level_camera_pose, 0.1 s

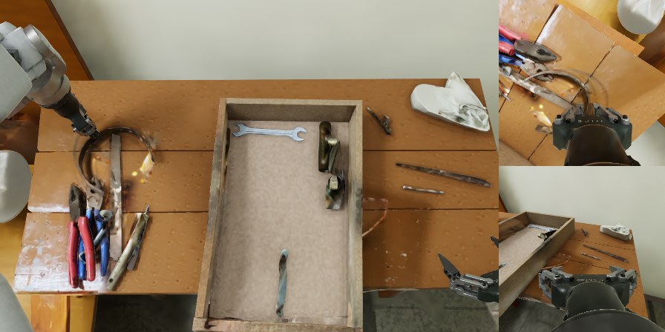R 390 824 199, -24 57 79, 96 0 29, 102. L -342 922 473, 16 99 1, -59 9 81, 21. Camera 943, 0 92 40, 100 0 0
R598706300476557579596500529102 L415731368516599501441509581021

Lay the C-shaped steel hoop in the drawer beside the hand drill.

L415732369517599502442508581000
